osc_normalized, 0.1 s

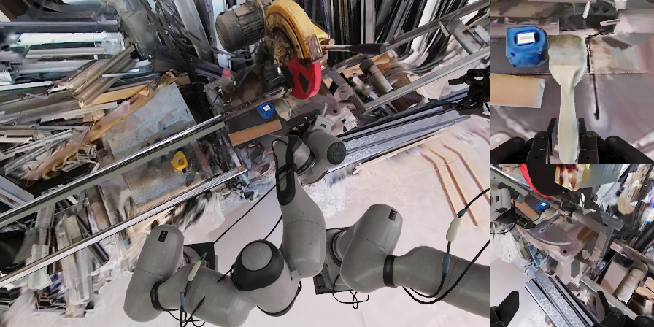R 429 -630 387, 36 61 -71, 86 -50 0, 89. L 480 -199 112, 60 14 -79, 31 -95 6, 28. Camera 25 39 1195, 29 -2 -96, -11 -99 -1

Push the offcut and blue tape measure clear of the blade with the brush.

[0.000, 0.000, 0.000, 0.000, 0.000, 0.000, -0.99, -0.005, 0.016, 0.002, -0.007, 0.000, 0.001, 1.00]
